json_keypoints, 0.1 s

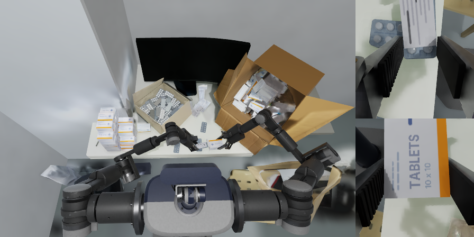R 406 -228 58, -5 50 -86, 99 10 0, 51. L 393 -86 64, 4 -45 -89, -99 -10 1, 34. Camera -93 34 1283, 49 -1 -87, -2 -100 0
{"right": {"points": [412.3, -288.4, 162.1, 370.5, -231.9, 58.5, 440.9, -224.6, 58.3]}, "left": {"points": [388.1, -32.7, 170.9, 366.1, -88.9, 63.8, 419.8, -83.4, 63.4]}}

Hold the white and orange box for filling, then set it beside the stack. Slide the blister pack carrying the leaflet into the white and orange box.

{"right": {"points": [412.2, -288.4, 162.1, 371.3, -231.8, 58.6, 440.2, -224.7, 58.4]}, "left": {"points": [388.0, -33.3, 171.0, 367.2, -89.6, 64.1, 417.6, -84.5, 63.6]}}
